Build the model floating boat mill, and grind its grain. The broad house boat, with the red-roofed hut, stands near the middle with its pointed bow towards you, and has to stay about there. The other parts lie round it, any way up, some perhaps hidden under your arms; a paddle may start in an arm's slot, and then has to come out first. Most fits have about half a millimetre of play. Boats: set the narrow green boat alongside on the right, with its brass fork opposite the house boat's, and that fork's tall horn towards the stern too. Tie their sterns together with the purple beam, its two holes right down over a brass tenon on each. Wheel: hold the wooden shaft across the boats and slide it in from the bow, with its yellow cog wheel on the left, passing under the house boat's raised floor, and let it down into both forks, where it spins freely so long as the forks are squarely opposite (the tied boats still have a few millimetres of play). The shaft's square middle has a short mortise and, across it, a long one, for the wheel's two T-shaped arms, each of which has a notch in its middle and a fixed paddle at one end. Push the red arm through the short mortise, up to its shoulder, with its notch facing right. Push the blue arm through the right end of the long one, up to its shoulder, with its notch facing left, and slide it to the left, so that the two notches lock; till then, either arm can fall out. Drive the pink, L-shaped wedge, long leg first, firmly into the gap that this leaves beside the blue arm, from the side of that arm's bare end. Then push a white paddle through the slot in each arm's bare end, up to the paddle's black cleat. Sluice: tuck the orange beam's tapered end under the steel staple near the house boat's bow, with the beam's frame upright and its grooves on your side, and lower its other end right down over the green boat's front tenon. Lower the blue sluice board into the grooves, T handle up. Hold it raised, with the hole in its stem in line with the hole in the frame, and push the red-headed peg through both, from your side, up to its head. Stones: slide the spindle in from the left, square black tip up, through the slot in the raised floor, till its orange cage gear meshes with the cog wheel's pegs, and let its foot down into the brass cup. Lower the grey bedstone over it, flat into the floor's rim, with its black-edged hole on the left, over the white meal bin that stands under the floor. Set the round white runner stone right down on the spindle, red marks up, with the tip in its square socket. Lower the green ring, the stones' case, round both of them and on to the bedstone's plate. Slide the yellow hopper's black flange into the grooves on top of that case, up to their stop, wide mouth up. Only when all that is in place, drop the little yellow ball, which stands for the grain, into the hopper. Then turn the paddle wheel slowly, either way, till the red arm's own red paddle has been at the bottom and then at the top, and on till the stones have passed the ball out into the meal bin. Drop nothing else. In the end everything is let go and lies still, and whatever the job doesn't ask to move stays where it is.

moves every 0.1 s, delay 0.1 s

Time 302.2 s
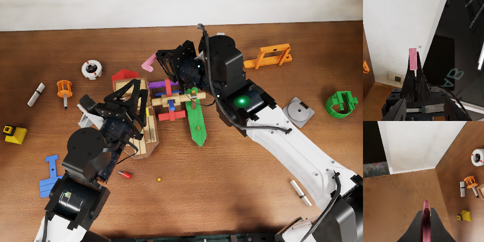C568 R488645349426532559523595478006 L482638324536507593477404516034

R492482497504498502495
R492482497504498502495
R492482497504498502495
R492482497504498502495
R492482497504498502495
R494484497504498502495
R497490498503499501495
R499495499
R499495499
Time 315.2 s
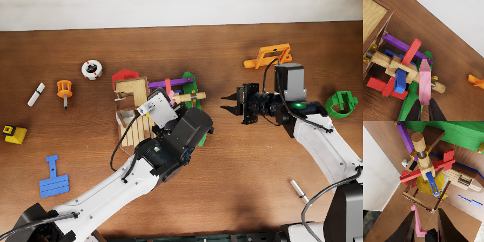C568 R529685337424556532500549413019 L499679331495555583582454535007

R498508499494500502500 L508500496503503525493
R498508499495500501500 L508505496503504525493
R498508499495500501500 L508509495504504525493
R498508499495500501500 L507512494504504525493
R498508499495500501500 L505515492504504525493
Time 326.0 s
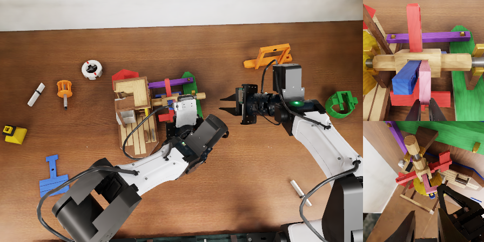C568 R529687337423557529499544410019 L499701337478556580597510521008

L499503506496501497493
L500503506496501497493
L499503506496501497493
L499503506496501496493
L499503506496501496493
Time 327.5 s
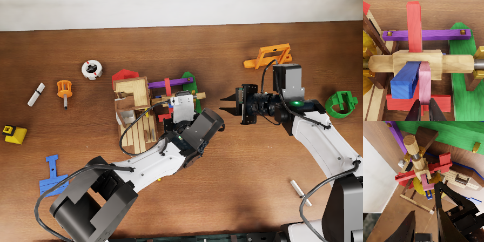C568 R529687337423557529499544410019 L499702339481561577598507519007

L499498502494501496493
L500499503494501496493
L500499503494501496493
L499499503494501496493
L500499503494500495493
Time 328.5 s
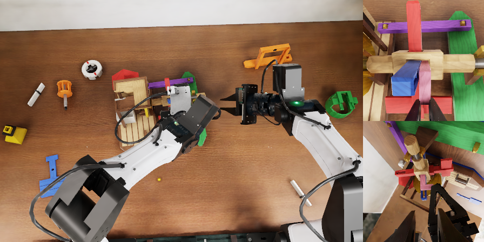C568 R529687337423557529499544410019 L498701339485573566599505516008

L501503506494498497493
L501503506494498497493
L500504505495498497493
L500503505495498496493
L501503504496499497493
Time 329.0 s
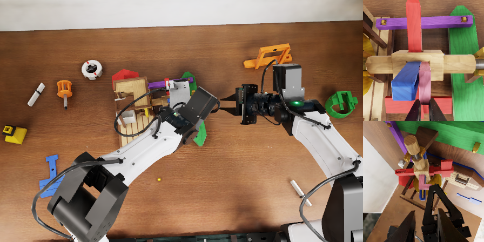C568 R529687337423557529499544410019 L498700340486578561599505516008

L501504504498499498493
L501504504
L500504503
L500504503
L500504503
L500504503
L500504503
L500504503
L500503503
L500502502
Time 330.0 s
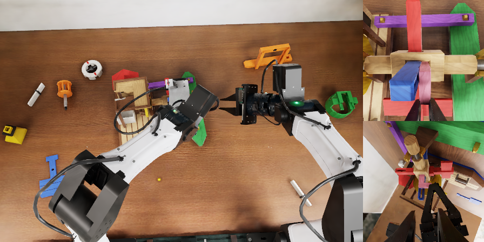C568 R529687337423557529499544410019 L498701341486579560599505516008

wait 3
L500502501
L499504502
L497511498497500501493
L495518494494501502493
L493524490492501503493
L491529487489501504493
L491531486489501504493
L490534484488501505493
L489538482486501506493
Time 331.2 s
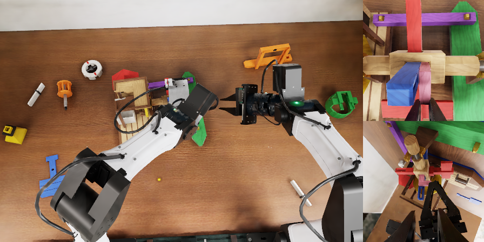C568 R529687337423557529499544410019 L498702341486580559598504517008

L489540481485501507493
L488543480485501507493
L488544479485501507493
L488544478485502507493
L488544478485502507493
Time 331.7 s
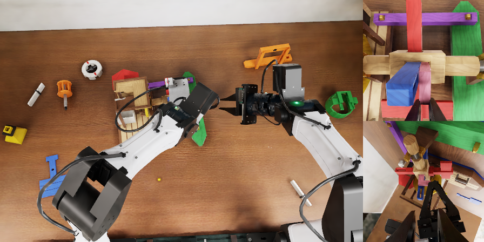C568 R529687337423557529499544410019 L498702341485580558598505518008

L485545477485503505493
L483545476485504503493
L483545475485504503493
L484544476484503504493
L486543477484502506493
L487543477484502507493
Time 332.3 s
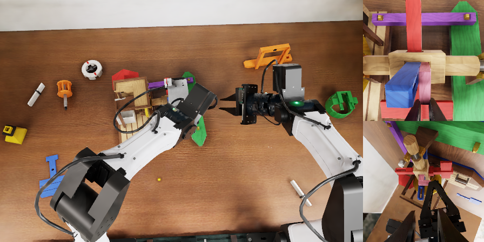C568 R529687337423557529499544410019 L498702341487580558598503517008

L486543477484502507493
L486543477485502507493
L486543477485502507493
L486543477485502507493
L486543477485502507493
L486543477485502507493
L486543477485502507493
L486543477485502507493
L493524486491501503493
L500505495497501500493
L506487504503501497493
L512469513509501494493
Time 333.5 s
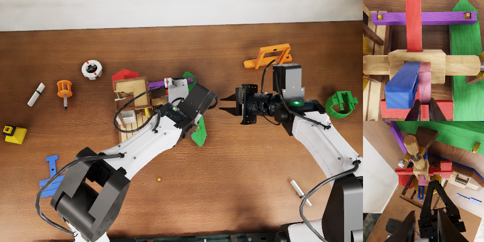C568 R529687337423557529499544410019 L498702341487581558598504517008

L510477509512501496493
L507484506515500498493
L505489503516500500493
L502491501514500501493
L501491501512501501493
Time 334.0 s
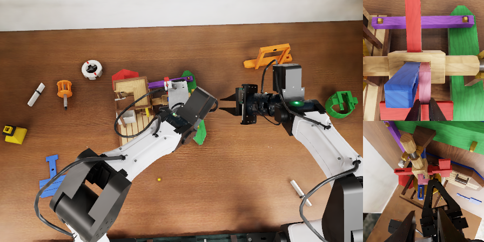C568 R529687337423557529499544410019 L498703342487576564598501519008

L502492500515501502493
L503493499519501502493
L503493499518501503493
L502491499511502503522
L502489499506502502522
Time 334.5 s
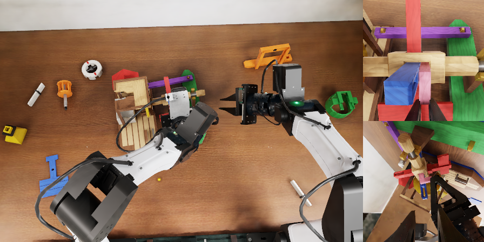C568 R529687337423557529499544410019 L498705342485563577598499520010

L501490499504502502515
L501491498504501502500
L501491497504501502500
L501492497503501501500
L501494494502501502500
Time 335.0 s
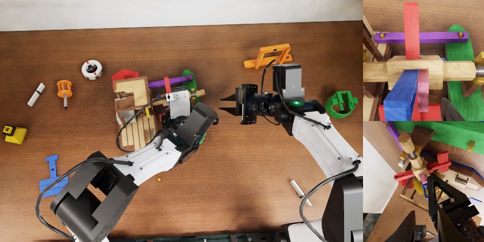C568 R529687337423557529499544410019 L498704343485561578598499520028

L500495491
L500495491
L500494491
L501492493
L502491494
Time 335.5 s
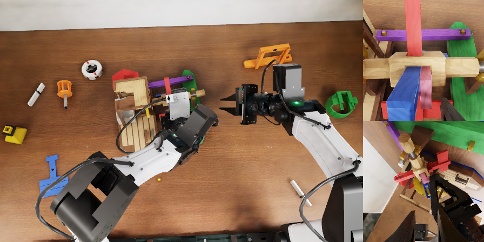C568 R529687337423557529499544410019 L498705342484561578598500519028

L502491494
L502491494
L502491495
L502491495
L501491495
L501491495
L502491495
L501491495
L501491495
L501491495
L501491495
L502491495
L502490496
L502491498
L501493498
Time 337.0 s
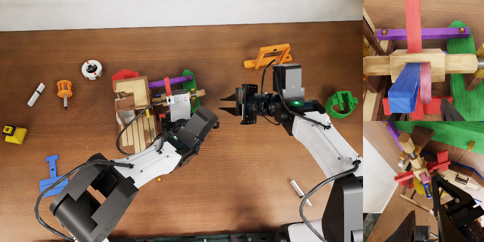C568 R529687337423557529499544410019 L498704341484560578598501519028

L501493499
L501493499
L501493499
L501493499
L501493499
L501493499
L502494499
L501497500
hold
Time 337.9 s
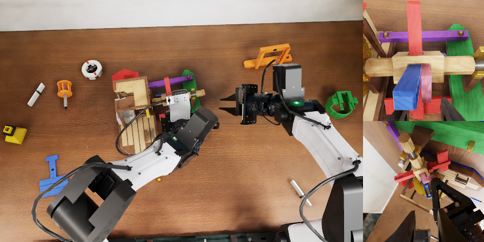C568 R529687337423557529499544410019 L498703340485559579598501519028

hold
hold
R515503501506499496500 L501496491499500501500
R529507502512497491500 L502493483
R529508502512496491500 L502492483499500501500
R531509498515494488500 L502492483499500501500
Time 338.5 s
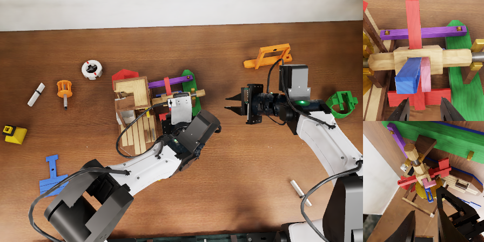C568 R535688339425558532501549413019 L499701336485560579599503517028

R535511495517493485500 L501495480498501503500
R530510495515494487500 L501497483499500503500
R532510492516493485512 L501499483498502506500
R534510489516492484512 L499502481497504510500
R530509490514493486506 L499502484497504509500
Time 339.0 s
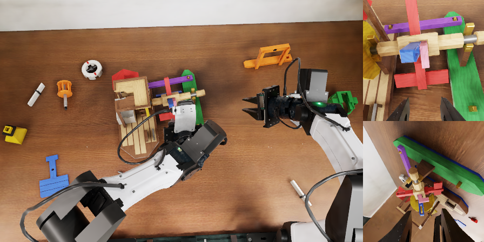C568 R547691338431562537511560421027 L500699330483561577599510513028

R531509489515492484500 L498502484497506512500
R533511485515491482500 L497503482496507515500
R528509486513492484500 L498503485497507514500
R529510485513490483500 L498502484497508514500
R532511482514489482500 L496501482496509517500
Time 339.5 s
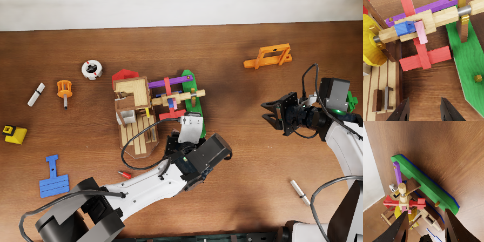C568 R560694335439567543527568432030 L500700322481562576597526503028

R526510484511491484500 L497501486497507514500
R527510482512489483500 L497500486497508514500
R529511478512488481500 L495501484497508517500
R524510480510490484500 L496501486498507514500
R524510479510488482500 L497499487498508514500
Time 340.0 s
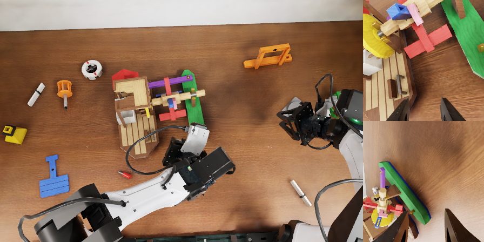C568 R573698330447571546544570443030 L499701315478562575589544490028

R526511476510486481500 L494499485497509517500
R521510478508488484500 L495499488498507514500
R521511476509486482500 L496498488498508515500
R523511472509484481500 L494498486498509517500
R518510476507487484500 L496498489499508513500
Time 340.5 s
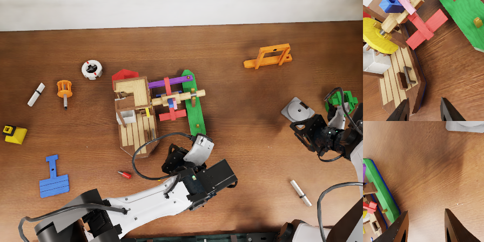C568 R584702321456576548563564457030 L498700309474560576575562477028

R517510475508485482500 L495497489499508514500
R518511470508483481500 L493496487498509518500
R521513462507481479500 L493495484498512521500
R521514461508479478500 L494494484498513521500
R517514461508477477500 L493493485499513521500
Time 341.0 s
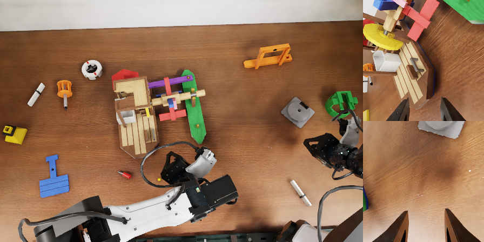C568 R593705312463579548578554470030 L497699304472557577558574466028

R514513460507475477500 L494492486499513521500
R510513460506474478500 L493492487499512522500
R508513459506473479500 L494491487500512522500
R504513460506472480500 L495492488500513521500
R501513460506471480500 L495492489501513521500
